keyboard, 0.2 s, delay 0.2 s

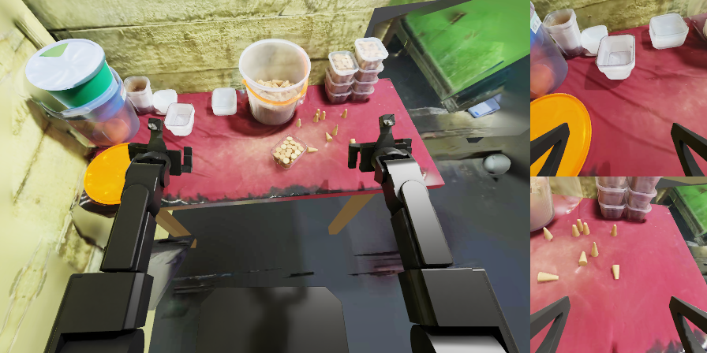R 287 519 387, 7 56 83, 99 -14 1, 100. L -266 523 378, -12 56 82, 98 17 3, 99. Base. Camera 654, 0 87 49, 100 0 0

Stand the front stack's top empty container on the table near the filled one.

R> x1 B 10 1 0.0
